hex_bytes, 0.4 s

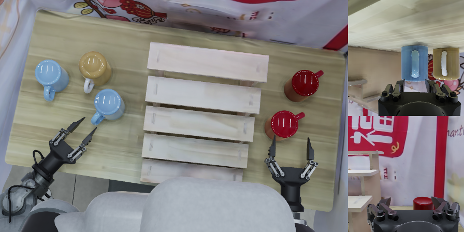R 312 1144 124, 8 8 99, 100 0 -8, 89. L -247 1231 172, 64 13 75, -76 0 65, 46. Camera 1320, 0 99 16, 100 0 0

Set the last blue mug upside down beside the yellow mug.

8008008008008008000004E58076987F07FC7FB7C1
